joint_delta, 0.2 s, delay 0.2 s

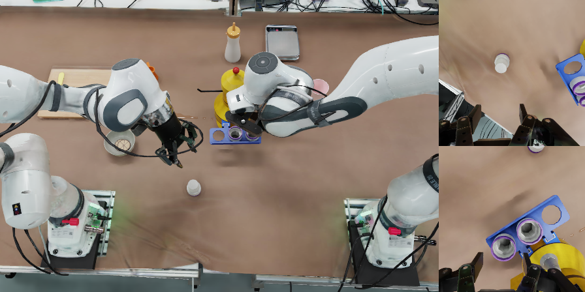R joints 12 6 47 -131 -12 135 -81, 275 -74 172, 5 -1 -100, 51 86 2, 62. L joints -72 -26 12 -158 -35 138 -93, 128 133 226, -30 -35 -89, 82 -57 -5, 60. Camera -285 17 1158, 44 2 -90, 3 -100 -1

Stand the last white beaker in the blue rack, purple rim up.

R498489502495507497494501 L518593393505610571337500
